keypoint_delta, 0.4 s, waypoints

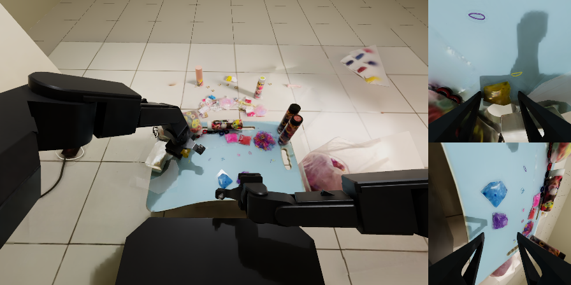R 111 583 184, -2 82 57, -1 -57 82, 59. L -122 634 338, 2 100 -2, -49 -1 -87, 66. Base. Camera 646, 1 86 52, 100 -1 0

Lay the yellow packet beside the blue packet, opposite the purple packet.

R500500500500503496500498504 L500501501506501509496500492 B500500500
